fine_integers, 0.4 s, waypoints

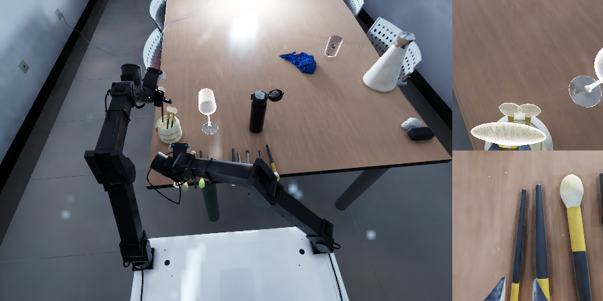R 321 182 61, 60 13 -79, -2 -98 -18, 19. L 550 233 230, 63 -33 -70, -48 -88 -2, 7. Camera -179 22 881, 57 -3 -82, -8 -100 -2
32067,18238,6070,-28274,1172,-9394,1863,54959,23269,23047,26630,-6870,11224,736

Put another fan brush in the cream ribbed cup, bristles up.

32070,18595,5175,-28730,628,-10241,1766,56000,22965,22630,27145,-6171,10656,0
